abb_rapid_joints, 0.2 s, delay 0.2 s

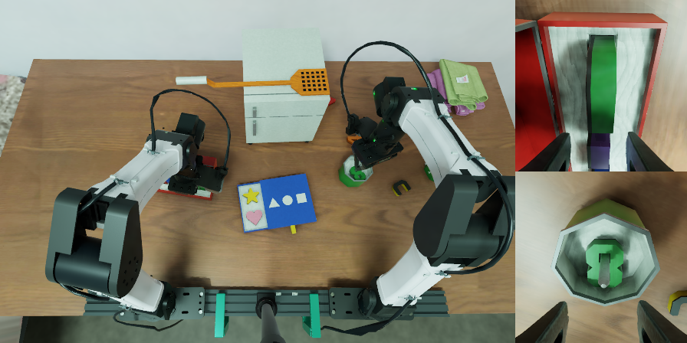R joints -1 112 88 -71 0 -25, 344 -259 107, -10 0 -100, 39 -92 -4, 42. L joints -12 103 62 -49 -7 88, 305 213 51, 3 12 -99, -99 16 -1, 35. Camera 67 33 794, 34 -1 -94, 0 -100 1
T_ROB_R: MoveAbsJ [-0.7,112.0,87.9,-71.4,-0.2,-24.7], vmax, fine, tool0;
T_ROB_R: g_MoveTo 41.7;
T_ROB_L: MoveAbsJ [-12.2,102.9,62.4,-48.7,-7.0,87.9], vmax, fine, tool0;
T_ROB_L: g_MoveTo 35.2;

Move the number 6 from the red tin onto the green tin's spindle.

T_ROB_R: MoveAbsJ [-0.9,108.8,90.7,-72.9,-0.4,-25.0], vmax, fine, tool0;
T_ROB_L: MoveAbsJ [-12.3,103.1,62.5,-48.6,-7.9,87.1], vmax, fine, tool0;
T_ROB_L: g_MoveTo 36.1;
